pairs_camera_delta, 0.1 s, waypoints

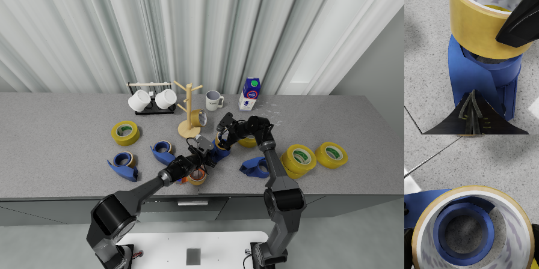R 110 14 807, -40 21 89, 58 -70 42, 91. L 34 83 816, 47 -15 87, 78 53 -33, 0. Camera 783, 4 -57 -82

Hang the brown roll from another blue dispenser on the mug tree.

R: position x=+5 y=-43 z=-31 rotation rx=+9.2 ry=+1.7 rz=+3.4 grip=-12 | L: position x=+4 y=-14 z=-15 rotation rx=-0.6 ry=-0.2 rz=+0.2
